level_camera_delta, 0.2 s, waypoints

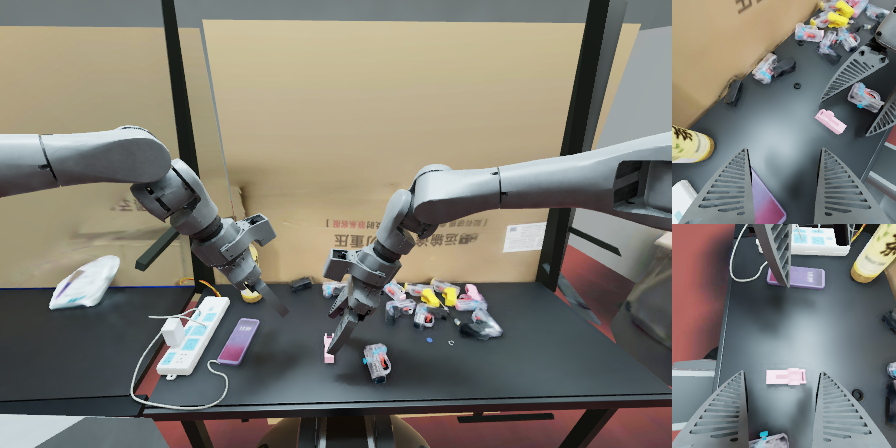R -4 511 449, -42 91 1, 1 0 100, 93. L -147 451 488, 32 91 26, 64 -1 -77, 92. Base. Camera 589, 0 46 89, 100 -1 0

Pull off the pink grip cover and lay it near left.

R503500504500498496501 L500500500500500500499
